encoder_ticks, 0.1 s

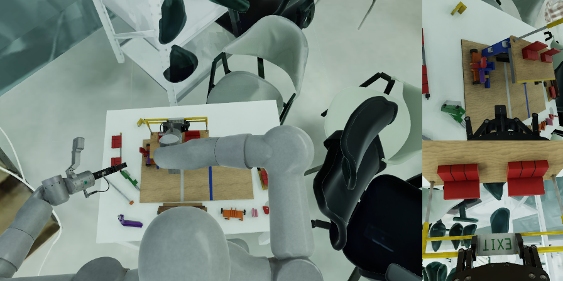R joints 110 0 -121 -86 -20 10 61, 543 59 251, 71 -2 -71, 3 100 0, 55. L joints -49 84 76 -100 -119 31 -11, 424 276 162, 48 -63 -61, -7 -72 69, 0. Camera 18 -35 1278, 40 -2 -92, -7 -100 -1
3301,2044,676,1075,1820,2166,2742,55,1488,2998,2908,915,693,2402,1918,0

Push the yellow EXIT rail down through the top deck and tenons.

3293,2041,671,1078,1815,2172,2738,15,1488,2998,2908,915,693,2402,1918,0
